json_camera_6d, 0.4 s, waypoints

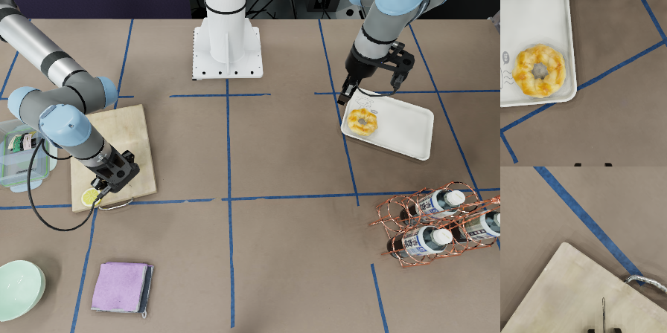R -379 41 820, -4 41 91, -61 71 -35, 20. L 261 -193 762, -3 41 91, -45 81 -38, 24. Camera 810, 4 -41 -91
{"right": {"position": [-0.379, 0.041, 0.820], "rotation": [0.791, 0.571, -0.222, -0.611, 0.711, -0.348], "gripper": 0.020}, "left": {"position": [0.261, -0.193, 0.762], "rotation": [0.891, 0.426, -0.157, -0.452, 0.807, -0.379], "gripper": 0.024}}

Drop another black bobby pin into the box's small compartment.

{"right": {"position": [-0.378, 0.042, 0.819], "rotation": [0.790, 0.571, -0.222, -0.612, 0.711, -0.347], "gripper": 0.000}, "left": {"position": [0.261, -0.193, 0.762], "rotation": [0.892, 0.424, -0.158, -0.451, 0.808, -0.380], "gripper": 0.024}}
